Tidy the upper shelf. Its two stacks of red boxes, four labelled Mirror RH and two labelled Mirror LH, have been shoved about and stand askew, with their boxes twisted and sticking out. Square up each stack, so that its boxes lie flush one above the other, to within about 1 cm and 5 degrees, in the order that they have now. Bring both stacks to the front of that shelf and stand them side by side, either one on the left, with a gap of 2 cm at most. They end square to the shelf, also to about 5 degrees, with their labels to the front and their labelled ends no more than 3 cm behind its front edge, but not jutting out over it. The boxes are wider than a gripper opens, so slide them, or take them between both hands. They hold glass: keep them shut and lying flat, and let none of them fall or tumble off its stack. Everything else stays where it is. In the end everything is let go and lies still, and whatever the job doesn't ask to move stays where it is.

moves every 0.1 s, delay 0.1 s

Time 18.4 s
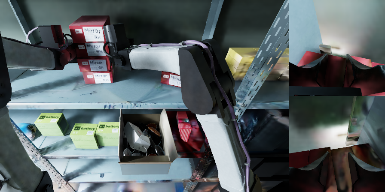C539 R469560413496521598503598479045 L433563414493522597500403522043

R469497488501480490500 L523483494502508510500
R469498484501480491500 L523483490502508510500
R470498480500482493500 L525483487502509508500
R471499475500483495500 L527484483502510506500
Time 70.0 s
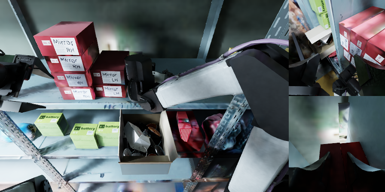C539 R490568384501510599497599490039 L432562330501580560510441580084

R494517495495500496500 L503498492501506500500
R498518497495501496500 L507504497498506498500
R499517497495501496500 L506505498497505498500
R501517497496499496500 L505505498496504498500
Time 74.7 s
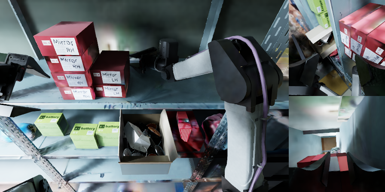C539 R485570405430511570508599493039 L432560327503578562514438577086

R485510494500496500500
R482511491499495500500
R480511488499494500500
R480511485499493500500
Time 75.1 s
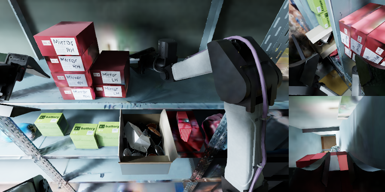C539 R483570403428511569508599493039 L432560327503578562514438577086

R484511485499495500500
R485510483499495500500
R483509479499495500500
R481503477500495500500
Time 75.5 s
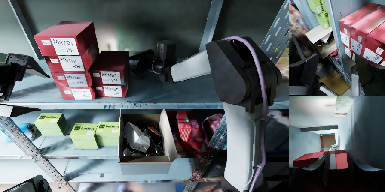C539 R482572402428513568509599491039 L432560327503578562514438577086

R480498476501495501500
R479494475502494501500
R480493478503494502500
R482492482503494502500
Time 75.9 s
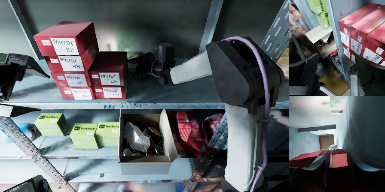C539 R481574400429515569510599489039 L432560327503578562514438577086

R487492490503495502500
R491493495503496502500
R493493498503497502500
R495493501503498502500
R496493502503498502500
R498493504503498502500
R499493506503498502500
R500493507503498502500
R501493509504498502500
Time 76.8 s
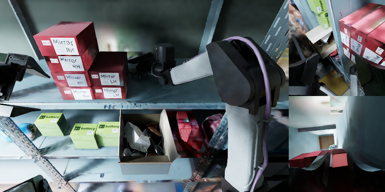C539 R482574399429515569510599489039 L432560327503578562514438577086

R501494510503499502500
R499496509503499501500
R497498507503499501500
R496499506
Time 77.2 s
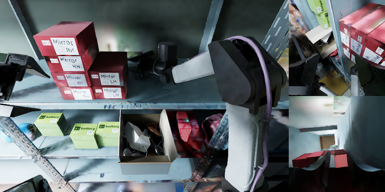C539 R483573401429513569509599491039 L432560327503578562514438577086

R496501506
R496500506
R496500506
R496502505
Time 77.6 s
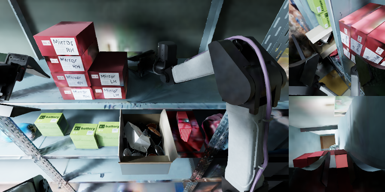C539 R483572401428512569509599492039 L432560327503578562514438577086

R498505504
R499503502
R499498501
R500495500
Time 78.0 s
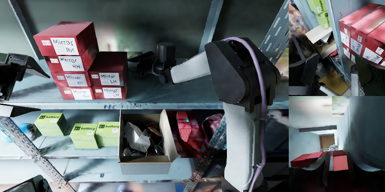C539 R482574402428513568509599491039 L432560327503578562514438577086

R500495500
R500497500
hold
hold
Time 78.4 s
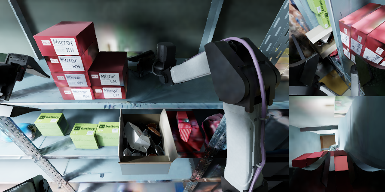C539 R482573402428511568509599493039 L432560327503578562514438577086

hold
R511498496497502498500
R521497492495504496500
R532495483492507494500
R538492471489509492500
R533490470490509492500
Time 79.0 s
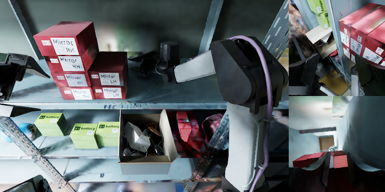C539 R488573401430515570511599489039 L432560327503578562514438577086

R527492465490509492500
R524502460487510490500
R522511458484511490500
R520510455484511490512
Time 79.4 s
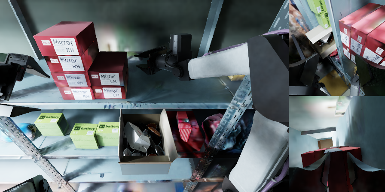C539 R495565392436522574515598484039 L432560327503578562514438577086

R516509451485510490512
R514512450485509490508
R515514449485509490511
R517516449484510490511
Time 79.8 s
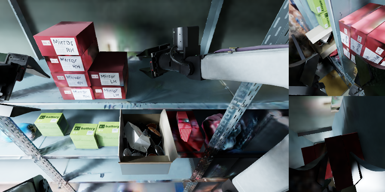C539 R498562381442530576520595477051 L432560327503578562514438577086

R517518450484510490506
R519518450484510491511
R521519449484511491511
R522520450484511491506
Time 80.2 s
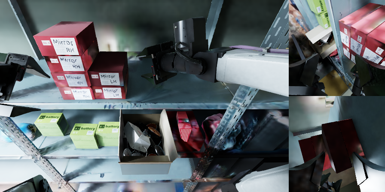C539 R500559366448540576525592469068 L432560327503578562514438577086

R522521453485510491510
R522522459486510492510
R522522464487509492507
R520521469488509493500
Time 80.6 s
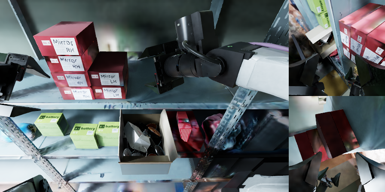C539 R502558354454548575528588461080 L432560327503578562514438577086

R519519475490508494500
R517516479492507495506
R517513481493506496506
R516511481494506496500
